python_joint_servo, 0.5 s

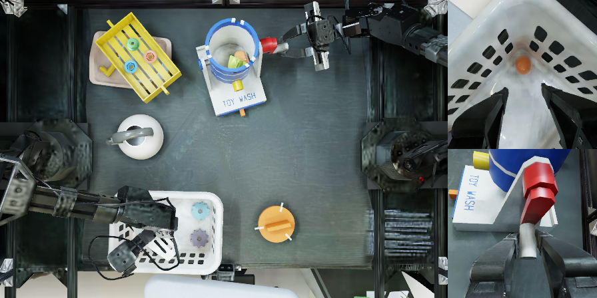R joints -64 12 34 82 55 -142, 268 -131 107, -10 86 -50, 95 24 22, 17. L joints -19 13 23 -31 74 131, -203 207 74, -38 41 -83, 74 68 0, 39. Camera 8 16 870, 1 -1 -100, 0 -100 1
right.servo_j([-1.112, 0.204, 0.598, 1.426, 0.965, -2.482])
right.gripper.move(0.017)
left.servo_j([-0.338, 0.222, 0.394, -0.546, 1.290, 2.285])
left.gripper.move(0.039)

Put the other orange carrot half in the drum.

right.gripper.move(0.000)
left.servo_j([-0.404, 0.278, 0.484, -0.608, 1.152, 2.332])
